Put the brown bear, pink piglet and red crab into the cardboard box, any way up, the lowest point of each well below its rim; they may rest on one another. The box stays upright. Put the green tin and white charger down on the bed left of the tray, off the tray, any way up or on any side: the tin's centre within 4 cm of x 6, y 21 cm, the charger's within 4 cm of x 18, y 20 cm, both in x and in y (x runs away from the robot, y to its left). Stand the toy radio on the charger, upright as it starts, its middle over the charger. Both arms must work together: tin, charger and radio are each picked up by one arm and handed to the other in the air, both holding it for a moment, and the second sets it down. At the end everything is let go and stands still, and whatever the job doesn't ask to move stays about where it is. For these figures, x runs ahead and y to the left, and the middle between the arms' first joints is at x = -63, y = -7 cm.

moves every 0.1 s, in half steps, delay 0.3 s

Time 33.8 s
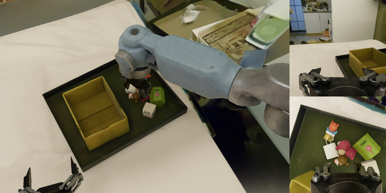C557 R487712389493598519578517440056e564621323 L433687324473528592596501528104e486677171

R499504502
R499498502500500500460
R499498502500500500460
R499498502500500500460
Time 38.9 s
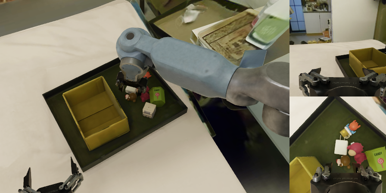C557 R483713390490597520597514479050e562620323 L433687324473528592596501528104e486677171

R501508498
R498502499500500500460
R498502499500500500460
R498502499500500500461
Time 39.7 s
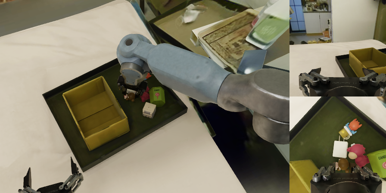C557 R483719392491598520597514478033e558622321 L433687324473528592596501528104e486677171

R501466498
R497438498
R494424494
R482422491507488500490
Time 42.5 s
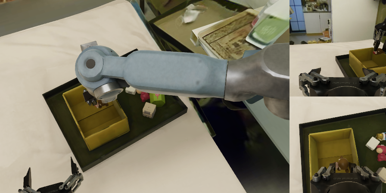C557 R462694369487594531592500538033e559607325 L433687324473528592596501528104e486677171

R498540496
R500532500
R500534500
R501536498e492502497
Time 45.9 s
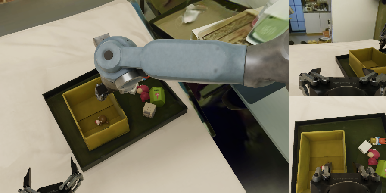C557 R471692375485594529589500546054e567599328 L433687324473528592596501528104e486677171

R541508529498494499500e521474504
R548514536498490499500e522468503
R564514552502492497500
R548512536
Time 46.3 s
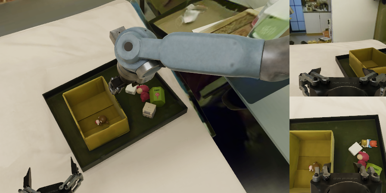C557 R480694381483595527586500551058e575598329 L433687324473528592596501528104e486677171

R532518524498496499500e500472500
R526520519498494499500e491470499
R532516528
R523516520501498498500
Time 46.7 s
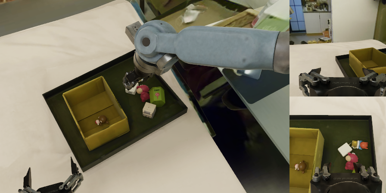C557 R489697388482595526583501556058e579594330 L433687324473528592596501528104e486677171

R519516515
R518514512501498498500e488480497
R513510509e483474496
R513504513
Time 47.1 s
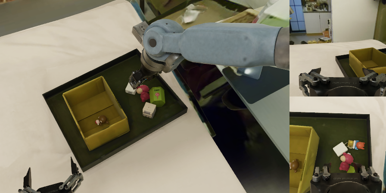C557 R493700391482595525581501558058e578590330 L433687324473528592596501528104e486677171

R510506511501498498500
R511508509
R508510505e485486497
R505506503e483484496
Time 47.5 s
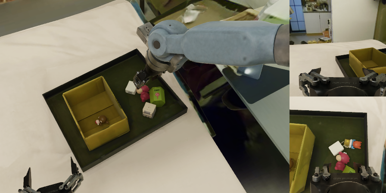C557 R496702393482595525581500559058e577588329 L433687324473528592596501528104e486677171

R503498507
R498496503
hold
hold
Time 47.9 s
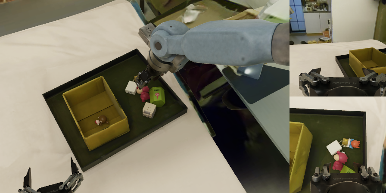C557 R497703394482595525581500559058e575587329 L433687324473528592596501528104e486677171

R491528506
R485556512500498500500
R494548506
R500542512
R492544516e462532492
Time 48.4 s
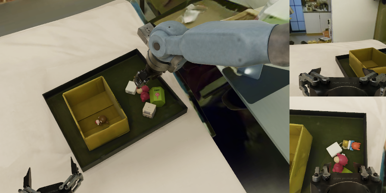C557 R495706395481595525580500560058e573588329 L433687324473528592596501528104e486677171

R495550508e461532491
R500534512
R501514513
R499506504
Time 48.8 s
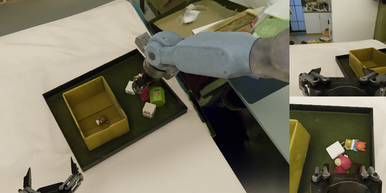C557 R494717396481595524580500560058e567596328 L433687324473528592596501528104e486677171

R500502500500500500460
R499502497500500500460
R499502497498500499460
R501502498498500499463
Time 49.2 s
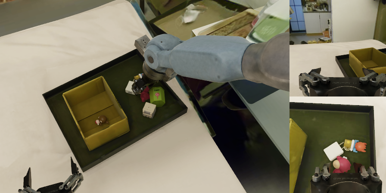C557 R494719398482595525580500560052e565598327 L433687324473528592596501528104e486677171

R498502499500498500463
R498502499500498500463
R502478497
R503454495
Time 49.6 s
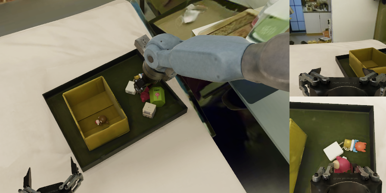C557 R494719398481595524580500560039e565597328 L433687324473528592596501528104e486677171

R496420495502498501490
R485404490503494502490
R465396480508484505490
R454396475511476509490
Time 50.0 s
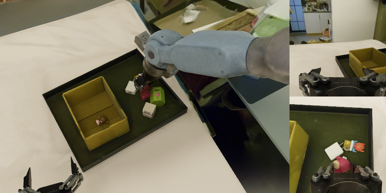C557 R494713397482595524580500560039e567593328 L433687324473528592596501528104e486677171

R468440479506484506490
R491480492e494476494
R503504495e491490496
hold
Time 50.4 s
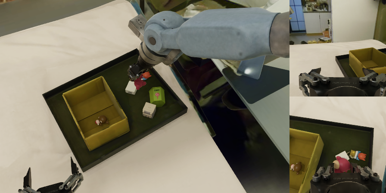C557 R488693394475593527573500568039e572580328 L433687324473528592596501528104e486677171

hold
hold
R468500491503500502490
R439500484507502507490
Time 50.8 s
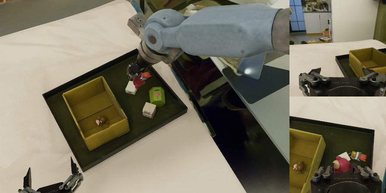C557 R487692394474593527572500569039e570577327 L433687324473528592596501528104e486677171

R424502477509502508490
R456504483504502505490
R454502482504502505490
R442500486508506505490
R424502474507504507490
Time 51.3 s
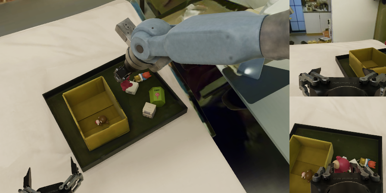C557 R477692391471590532574500568039e566578327 L433687324473528592596501528104e486677171

R451502484506502506490
R458502491506502506490e488528500
R444504490508504505490e481538500
R427506476509504508490
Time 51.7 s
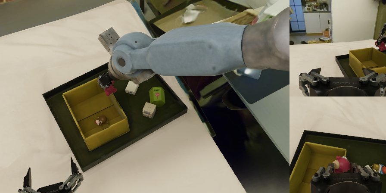C557 R465692387468587537575500566039e560581325 L433687324473528592596501528104e486677171

R450504482506502506490
R468526491502502504490
R471546500505504503490e482564495
R468556491503502502490e481574492
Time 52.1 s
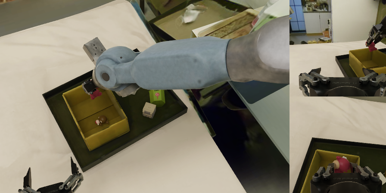C557 R452693383464583543576500565039e555589324 L433687324473528592596501528104e486677171

R481538490
R493526503
R500528507
R502534501e502538497
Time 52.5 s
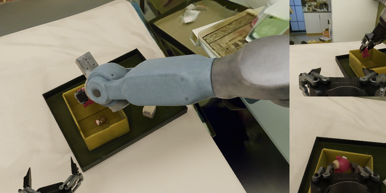C557 R447701382463582545577500563039e551598323 L433687324473528592596501528104e486677171

R502528501e506536499
R503522502
R506518506
R502516504
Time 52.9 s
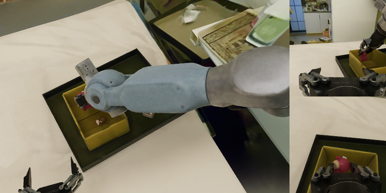C557 R446706382463581545577500564039e550602322 L433687324473528592596501528104e486677171

R500516500
R502516501
R501514503
R501508503502500501514e504516501
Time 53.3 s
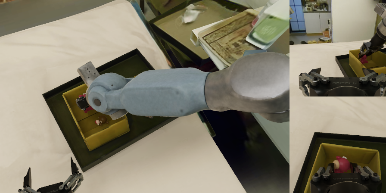C557 R447710383463581545578500563039e550606322 L433687324473528592596501528104e486677171

R502502501502500501513e506512502
R504502501500502500511
R503502502
hold
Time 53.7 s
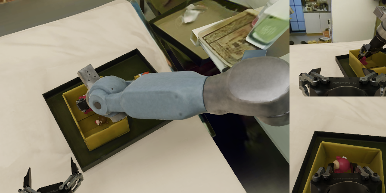C557 R446711383463581546577500563043e550608321 L433687324473528592596501528104e486677171

hold
hold
hold
hold
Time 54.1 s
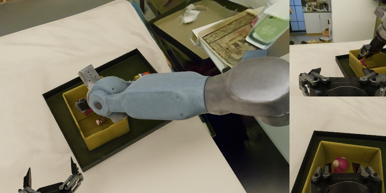C557 R447711383463581546578500563050e551607322 L433687324473528592596501528104e486677171

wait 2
R500468500
R500438500
R507404507
R519396508499500502500
R528428511492516502500
R534466510485528505500e525502509
R543494511485532505500e526520508
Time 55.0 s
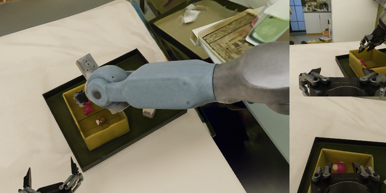C557 R448698383464581546578500562050e554601324 L433687324473528592596501528104e486677171

R555504519484534506500
R553506518484534506500
R556504520485534505500
R557504523485534505500
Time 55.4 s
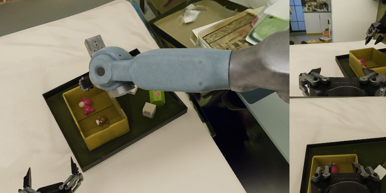C557 R456691386470584545589507545050e560599326 L433687324473528592596501528104e486677171

R558506524485534505500
R557508526485536505500e527532503
R556510525484536506500e523538501
R552520520484532506500
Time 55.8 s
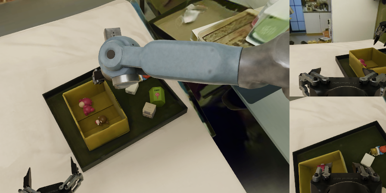C557 R467693390478588541597514520050e565601327 L433687324473528592596501528104e486677171

R549522520488528504500
R540520516491522503500
R532520514493518503500e511532495
R527518513494514501500e508534496
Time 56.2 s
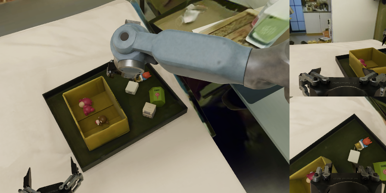C557 R478695394484592536598519495050e569607328 L433687324473528592596501528104e486677171

R520518506493512503500
R518512509496510502500
R516510508497508501500
R516510505497506501500
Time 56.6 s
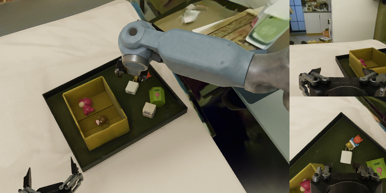C557 R483699396487594533596520483050e571611327 L433687324473528592596501528104e486677171

R514508504497506501500
R514510507497508501500e502518497
R513508506497506501500e501518496
R504506501
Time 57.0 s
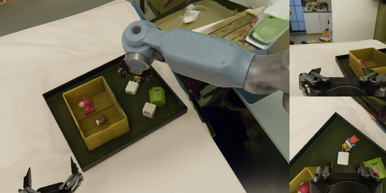C557 R486701396488594531595520477050e571613327 L433687324473528592596501528104e486677171

hold
hold
hold
hold
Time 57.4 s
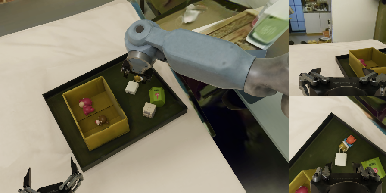C557 R487703397488595530594520474050e571615326 L433687324473528592596501528104e486677171

R497526512
R493554522
R500548514
R505544515
R498548521
R498550513
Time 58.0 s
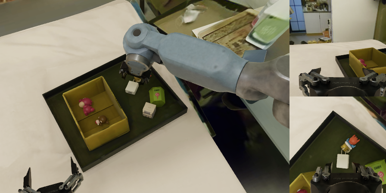C557 R486708399488595530595520475050e566617325 L433687324473528592596501528104e486677171

R506538513
R505516511
R505506503
R502500501500500500460
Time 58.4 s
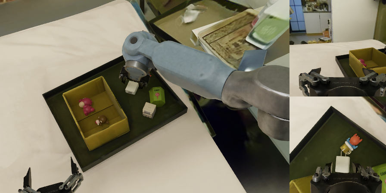C557 R485718402488595530595520474050e560621322 L433687324473528592596501528104e486677171

R502500501500500500460
R502500501500500500461
R502500501500500500465
R501500503500500500465
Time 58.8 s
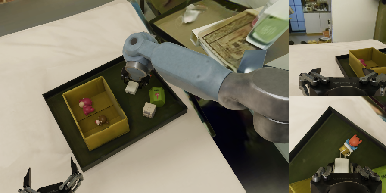C557 R485718403488595530594520474038e558621321 L433687324473528592596501528104e486677171

R501500503500500500465
R500482500
R499462497
R496434495
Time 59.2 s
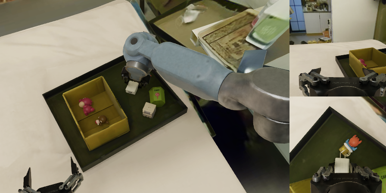C557 R485718403488595530594520474037e559621321 L433687324473528592596501528104e486677171

R492420490
R482420483505486496490
R477428480508472491490
R474430474508466491490
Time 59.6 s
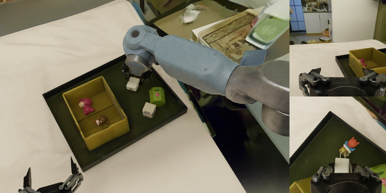C557 R486710402489595530594519473037e562618323 L433687324473528592596501528104e486677171

R478428476508468491490
R487456487506482494490
R492484495504494498490
hold
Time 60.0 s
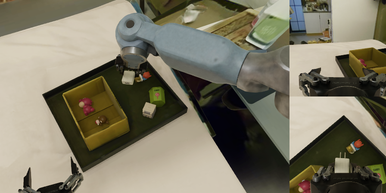C557 R483695398489594532599515492037e567611326 L433687324473528592596501528104e486677171

hold
hold
hold
R493488488501494498490 L523496520494500491477
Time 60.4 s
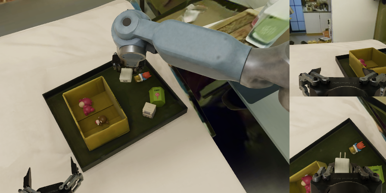C557 R481692397489594533599513497037e568609327 L433687324473528592596501528104e486677172

R485474476502488497490 L543494540487500484477
R480468472504488498490 L551478550489502483483e474514555
R480472472505488496490 L548478551491502485474e464510555
R479474470503486495490 L551482550490502486478
R479476470502486497490 L549482549491502485485
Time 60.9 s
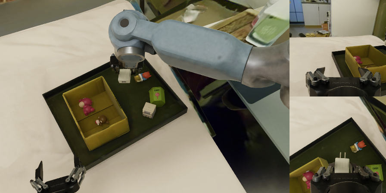C557 R479689394489593534599511502037e568607327 L439688329476537590596495528083e484678177

R476482467504486498490 L547490545499504494500e387478534
R479488467505486496490 L553486551511504498500
R481490471503486495490 L555496548511502495500
R478492469503486495490e490480501 L548496551511500495500e490502537
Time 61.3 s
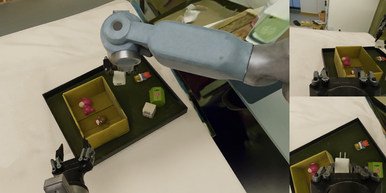C557 R475684387488593536599508512037e568604328 L449684340480543588595486528060e466677187

R476494467503486495490e488480500 L547494552512500496500e480498537
R476496470505486496490 L541498546510502499500
R484498480503492499490 L526500529
R486500481501492498490 L521500526506500499500
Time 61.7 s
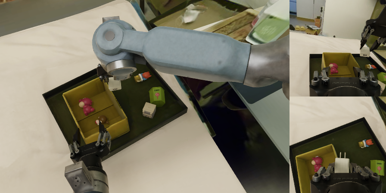C557 R472683382488592537598504520037e567603328 L458682348482537591594480526060e463677193

R485498483501492498490 L520496528e484494525
R485498483501492498490 L523500527503502499500e476492525
R490498486 L513498523503502502500
R490498489501496498490 L511502517504500501500
